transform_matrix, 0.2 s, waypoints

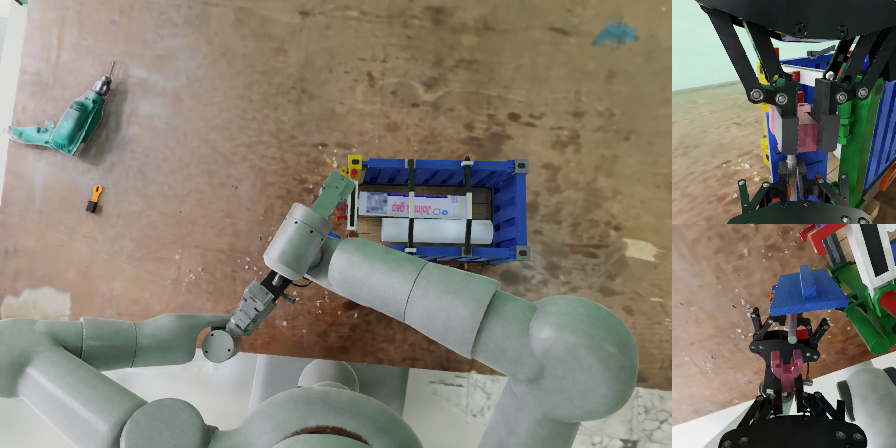R 301 113 205, -4 9 -100, -35 -93 -7, 11. L 344 91 125, 86 -52 0, -52 -86 2, 9. Camera 265 32 1150, 12 2 -99, 16 -99 0
right matrix: 0.935 -0.352 -0.044 0.301 -0.347 -0.934 0.087 0.113 -0.072 -0.066 -0.995 0.205; gripper: 0.011
left matrix: 0.016 -0.518 0.855 0.344 0.020 -0.855 -0.518 0.091 1.000 0.025 -0.003 0.125; gripper: 0.009

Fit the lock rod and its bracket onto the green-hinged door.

right matrix: 0.946 -0.321 -0.039 0.302 -0.318 -0.947 0.052 0.108 -0.053 -0.037 -0.998 0.200; gripper: 0.000
left matrix: 0.015 -0.518 0.855 0.344 0.020 -0.855 -0.519 0.091 1.000 0.025 -0.003 0.126; gripper: 0.000
